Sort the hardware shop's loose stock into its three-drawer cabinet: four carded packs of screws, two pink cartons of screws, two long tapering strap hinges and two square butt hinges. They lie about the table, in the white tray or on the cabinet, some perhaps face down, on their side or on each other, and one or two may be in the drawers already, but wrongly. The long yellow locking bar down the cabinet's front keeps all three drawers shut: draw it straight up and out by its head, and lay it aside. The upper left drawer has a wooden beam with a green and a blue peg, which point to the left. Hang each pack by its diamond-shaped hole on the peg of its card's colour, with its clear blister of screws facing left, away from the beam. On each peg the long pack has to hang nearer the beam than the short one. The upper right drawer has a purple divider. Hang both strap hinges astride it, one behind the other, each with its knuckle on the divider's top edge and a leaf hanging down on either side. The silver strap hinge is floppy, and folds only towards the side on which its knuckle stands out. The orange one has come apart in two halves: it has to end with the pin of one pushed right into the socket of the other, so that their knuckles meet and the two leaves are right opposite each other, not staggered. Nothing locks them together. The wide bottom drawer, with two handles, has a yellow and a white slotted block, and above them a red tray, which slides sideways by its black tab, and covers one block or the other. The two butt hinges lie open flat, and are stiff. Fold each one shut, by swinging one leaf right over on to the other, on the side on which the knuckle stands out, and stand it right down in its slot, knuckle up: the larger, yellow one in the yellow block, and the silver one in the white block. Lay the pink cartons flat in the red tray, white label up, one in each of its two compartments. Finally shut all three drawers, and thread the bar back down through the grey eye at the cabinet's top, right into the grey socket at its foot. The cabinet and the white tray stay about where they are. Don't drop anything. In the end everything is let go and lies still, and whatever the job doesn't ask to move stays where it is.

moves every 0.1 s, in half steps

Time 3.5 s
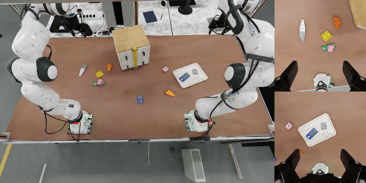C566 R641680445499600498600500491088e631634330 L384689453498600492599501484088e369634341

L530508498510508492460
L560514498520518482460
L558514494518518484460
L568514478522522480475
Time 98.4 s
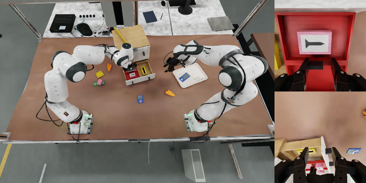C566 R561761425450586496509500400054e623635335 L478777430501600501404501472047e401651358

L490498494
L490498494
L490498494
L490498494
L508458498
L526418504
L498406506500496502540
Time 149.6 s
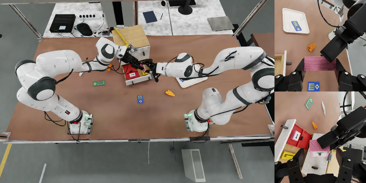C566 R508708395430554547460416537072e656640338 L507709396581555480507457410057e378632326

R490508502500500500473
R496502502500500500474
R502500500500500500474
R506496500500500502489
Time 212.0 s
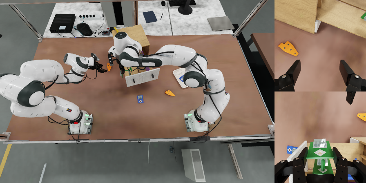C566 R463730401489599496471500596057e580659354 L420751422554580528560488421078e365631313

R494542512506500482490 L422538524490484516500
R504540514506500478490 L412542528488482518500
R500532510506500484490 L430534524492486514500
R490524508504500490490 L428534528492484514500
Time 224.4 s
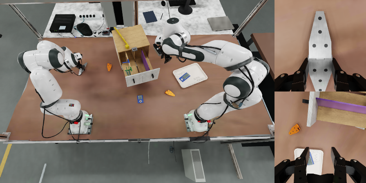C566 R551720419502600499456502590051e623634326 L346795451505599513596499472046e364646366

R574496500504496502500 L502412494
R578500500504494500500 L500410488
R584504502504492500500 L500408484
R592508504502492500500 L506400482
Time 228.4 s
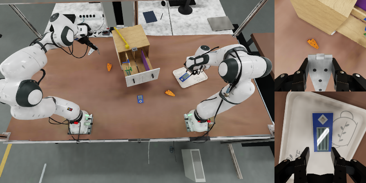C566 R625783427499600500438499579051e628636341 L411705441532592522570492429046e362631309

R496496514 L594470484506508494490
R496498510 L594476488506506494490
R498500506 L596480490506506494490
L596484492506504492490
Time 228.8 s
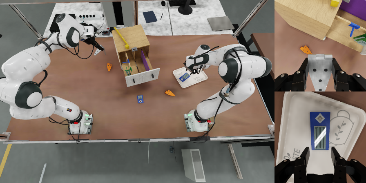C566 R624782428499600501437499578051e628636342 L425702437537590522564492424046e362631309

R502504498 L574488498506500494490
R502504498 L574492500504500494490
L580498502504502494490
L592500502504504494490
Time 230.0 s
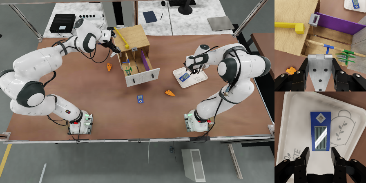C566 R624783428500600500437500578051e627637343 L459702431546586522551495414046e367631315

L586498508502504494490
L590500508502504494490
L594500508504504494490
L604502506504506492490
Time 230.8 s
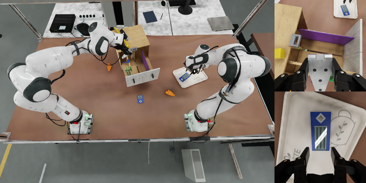C566 R624783428500600500437500578051e627637343 L483703428552583521543496410046e374631323

L590502506504506494490
L592506506504506494490
L596508506504508492490
L606510506506508492490
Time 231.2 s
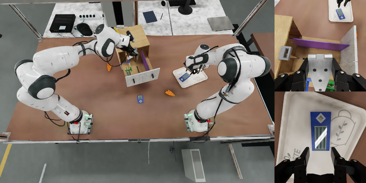C566 R624783428500600500437500578051e627637343 L494704426555581520538497408046e378632327

L590508506504508492490
L594510506504508494490
L596510506504508494490
L598508506506508492490
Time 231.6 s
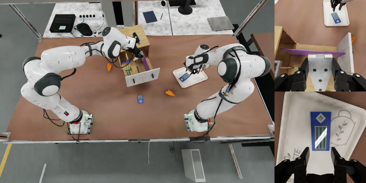C566 R624783428500600500437500578051e627637343 L506706424558580518534497406046e383634332

L592508506506508494490
L576516510506506494490
L560522512504504496490
L548524514504504496490
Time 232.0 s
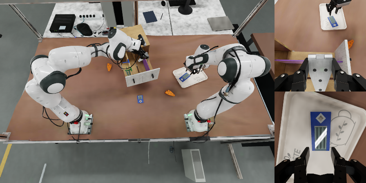C566 R624783428500600500437500578051e627637343 L515709423560578517530498405046e388636336

L540522512
L536516512
L534512510
L534510508504500496490
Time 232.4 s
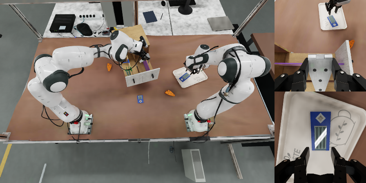C566 R624782428500600500437500578051e627636342 L517713423560578517529499404046e390637339

L532510508
L532512508
L528508508
L524504508
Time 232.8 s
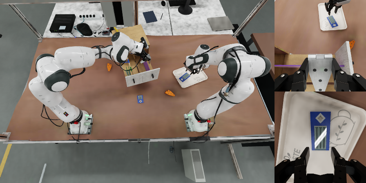C566 R624782428500600500437500578051e627636342 L519715423561578517529499404046e391638339

L522500510
L520498510
L520496510
L520496510
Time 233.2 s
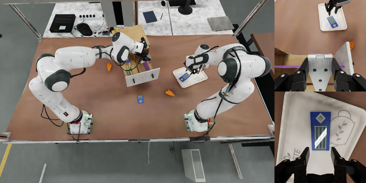C566 R624782428500600500437500578051e627636342 L520714423561577518529499404046e391638340

L518498508
L514502506
L506502504
hold
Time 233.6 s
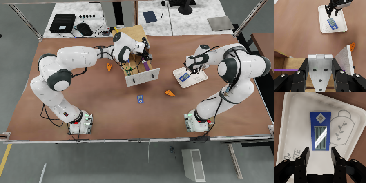C566 R624782428500600500437500578051e627636342 L522715424562576518529499404046e393639341

hold
L496498500
L496498500
L494500500
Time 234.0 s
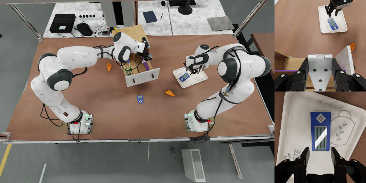C566 R624782428500600500437500578051e627636342 L522715424562576518529499404046e393639341

L494500500
L494500500
L494500500
L496500498
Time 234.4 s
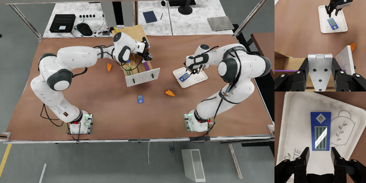C566 R624782428500600500437500578051e627636342 L522715424562576518528500404046e393639341

L496500498
L496500498
L496500498
L496500498
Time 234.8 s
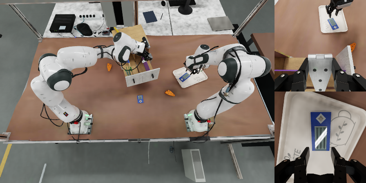C566 R624782428499600500437500578051e627636342 L522715424562577518529500404046e393639341

L496500498
L496500498
L496500498
L496500498
L496500498
L496500498
L496500498
L496500498
L496500498
R500522500 L506514502498506502490
R500542500 L516530504494508504490
R500562502 L512550504494510504490
R502576506 L510566504496508504490
R504576508 L506576504498508500490
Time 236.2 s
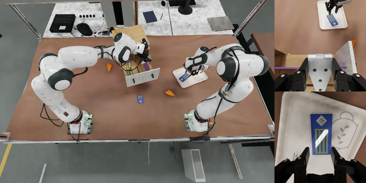C566 R624787427498600501438498579051e626637345 L521720424559579515528498404046e393640342

R504568512 L500582502500506498490
R502558512 L498576500500506496490
R502548514 L496568498500504494490
R502536516 L496558496500504494490
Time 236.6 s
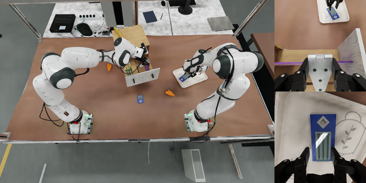C566 R624793426499600500438499579051e624639350 L518731423558580515526498404046e394641344

R504526518 L496552496500504494490
R504522518 L500546498500502494490
R504518518 L504540502500502494490
R504518518500498498492 L510534504500502494490
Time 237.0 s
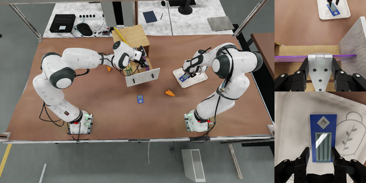C566 R624794426499600500438499578051e624640351 L515736422558580515526498404046e394641345

R504518518500498498492 L516532504500502494490
R504518518500498498460 L518524506500502494490
R504516514498498498460 L518520506500502494490
R504512510498500498460 L518514506500502494490
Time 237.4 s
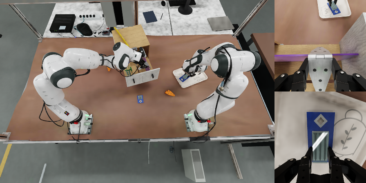C566 R624795427499600500437499578034e623641353 L515738422558580515526499404046e395641346

R504506504500500498466 L516512506500502494490
R504506504500500498466 L516512506500502494490
R504506504500500498466 L516512506500502494490
R504506504 L516512506
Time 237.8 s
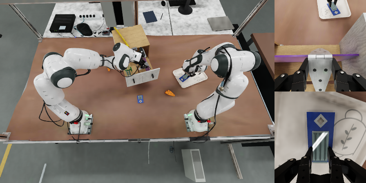C566 R624795427499600500437499578034e623641353 L515739422559579515526498403046e395641346

R504506504 L514508506
R504506504 L512502506
R504506504 L510500504
R504506504 L510500504
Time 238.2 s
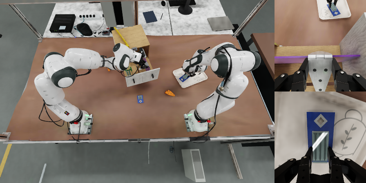C566 R624795427499600500437499578034e623641353 L516739422560579515526498403046e395642347

R504506504 L508502504
R502476504 L508502502498502500524
R502446504 L504502500498502500524
R502416504498500500490 L500502498498500500524
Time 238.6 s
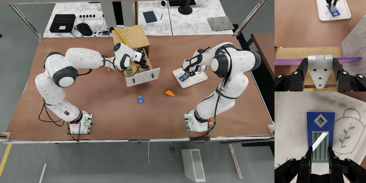C566 R624794429499600500437499577034e623640352 L517740423561578515525498403059e396643348

R502418496 L498502496498500500517
R494398492500504504490 L496498496500500500505
R486390488500506504490 L496494498
R480380486500506506490 L496494498
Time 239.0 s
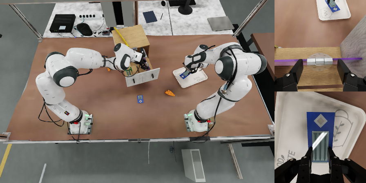C566 R622784431497600500437498577034e626638346 L518740423561578514525498403070e396643348

R486400484500506504490 L496494498
R470390484500506506490 L478452494
R454380480500506508490 L460412490
R430370478498508510490 L450372484
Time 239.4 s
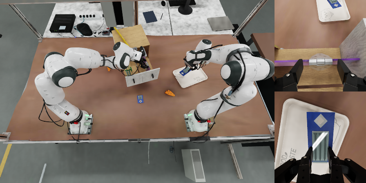C566 R617771431492600500438495578034e629635336 L517735424561578514525498403070e394641346

R410362476498508512490 L442346480
R396362470500508514490 L440342464502494510518
R388368465500510516490 L440352452506488516518
R386374463498510518490 L440366438510480526517
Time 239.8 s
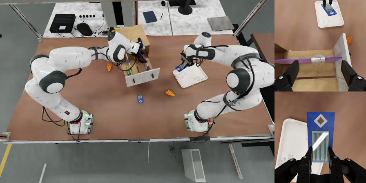C566 R602753431485599500439491579034e632634326 L512711420560579515525500403086e386635335

R386380461498510518490 L442376428514476530500
R386384461498510518490 L444382422516474530500
R386386461498512516490 L446380422518474530500
R384388459496512516490 L448376428518472530500
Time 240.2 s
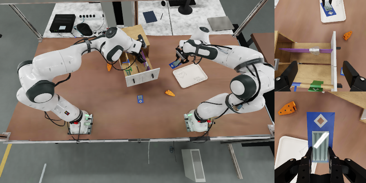C566 R584739428476597501442485580034e633633320 L507693407546585525532510406088e379632323

R384388459496512516490 L450372434520472530500
R396400462496510514490 L462402456518474524500
R410412464496510512490 L472432478516478518500
R422422466496510510490 L480462496514480514500
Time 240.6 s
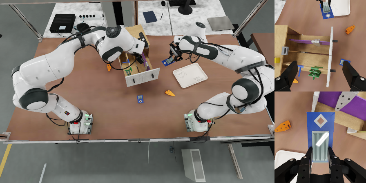C566 R566726425469595501445481582034e633633318 L503678397534588534537520410088e376631316

R452442470496508508490 L484484510510484510500
R452444470496508508490 L496516526508486506500
R448442468496510508490 L506540540506488504500
R436434466496510508490 L516564552506488504500
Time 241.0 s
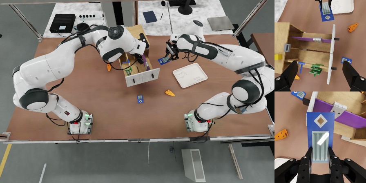C566 R556721423465594501447479582034e632633317 L502680397530589536539523411088e377632317

R450444468496508506490 L516558546506490502500
R446444468496508508490 L514540538508490500500
R444444470496510508490 L508518528508492500500
R434442470496510508490 L500502520510492498500
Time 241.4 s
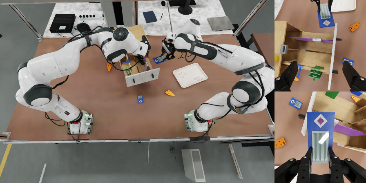C566 R546715421461592501449477583034e632633317 L505687401529589535539522411088e379632321

R450450474496508506490 L496494518510492498500
R444450476496508506490 L496494518510492498500
R440452478496510508490 L494496514508492500500
R432450478496510508490 L494500508506494500500
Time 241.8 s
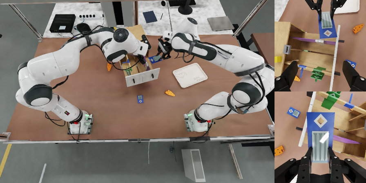C566 R537709417457590501451475583034e631633317 L505685402528588538542525412088e379632321

R442458484496510506490 L496502504
R446462488496510506490 L498504502
R454468494496510506490 L496502500
R460470496498510506490
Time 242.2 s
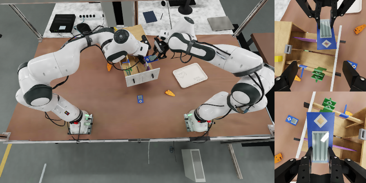C566 R528705415454589501453474584034e630633318 L505686403528588540543526413088e379632321

R464472496498508504490
R470472496498508504490
R476474496498508502490
R480476496498508502490
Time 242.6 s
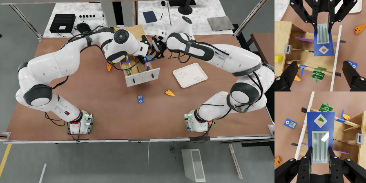C566 R524703414453588501453473584034e629633319 L505686403528588540543526413088e379632321

R482476496498508502490
R482478496498508502490
R482478496496508502490
R486480498496508502490
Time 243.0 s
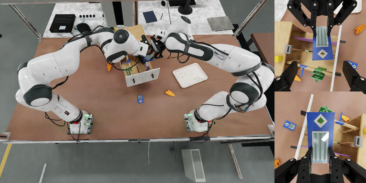C566 R521702413452588501453473584034e628633319 L505686403528587540543526413088e379632320

R492482500498508502490
R496484500498508502490
R500484500498508500490
R500484498498508500490
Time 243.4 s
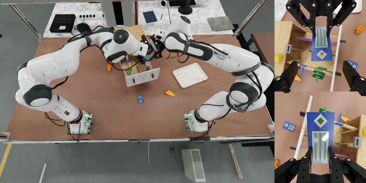C566 R520701414451587502454473585034e628633319 L504686403528587540543526413088e379632320

R500486498498508500490
R502486498498506500490
R504490498
R508494500
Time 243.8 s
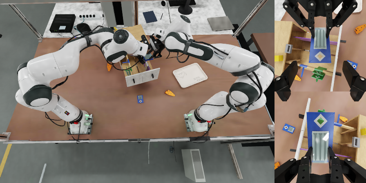C566 R519700414451587502457474586034e628633319 L504686403528587540543526413088e379632320

R510498500
R510500500
R510500498
R508502496
